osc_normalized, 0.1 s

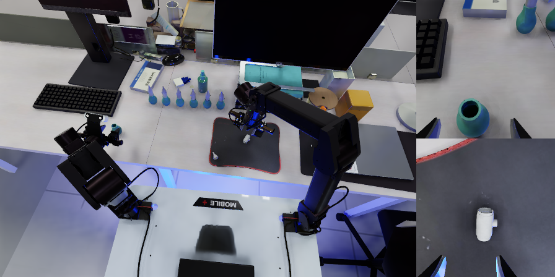R 308 -97 79, 12 1 -99, -41 -91 -6, 40. L 277 430 77, 88 -11 -47, -13 -99 -1, 55. Camera -156 32 819, 49 2 -87, 7 -100 1

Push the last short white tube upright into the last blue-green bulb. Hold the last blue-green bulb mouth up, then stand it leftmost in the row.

[-0.002, -0.004, -0.004, -0.004, 0.003, -0.010, 0.05, -0.017, 0.010, -0.015, 0.001, 0.008, -0.004, -0.24]
